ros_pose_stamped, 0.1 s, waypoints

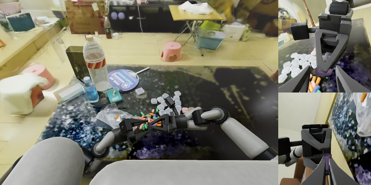R 352 10 124, -4 99 -15, 32 -13 -94, 5. L 346 26 126, 35 -94 -1, -91 -33 -26, 38. Base. Camera 64 59 611, 70 0 -72, 0 -100 0
right_pose: {position: {x: 0.3518, y: 0.0099, z: 0.1243}, orientation: {x: -0.748, y: -0.134, z: -0.089, w: 0.644}}
right_gripper: {position: 0.0046}
left_pose: {position: {x: 0.3462, y: 0.0265, z: 0.1263}, orientation: {x: 0.525, y: -0.481, z: 0.624, w: 0.322}}
left_gripper: {position: 0.0377}
base: {forward: 0.0000, left: 0.0000, turn_left: 0.000}

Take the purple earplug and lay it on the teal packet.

right_pose: {position: {x: 0.3512, y: 0.0102, z: 0.1240}, orientation: {x: -0.749, y: -0.137, z: -0.088, w: 0.642}}
right_gripper: {position: 0.0051}
left_pose: {position: {x: 0.3477, y: 0.0236, z: 0.1261}, orientation: {x: 0.529, y: -0.480, z: 0.622, w: 0.320}}
left_gripper: {position: 0.0370}
base: {forward: -0.0001, left: 0.0000, turn_left: 0.000}
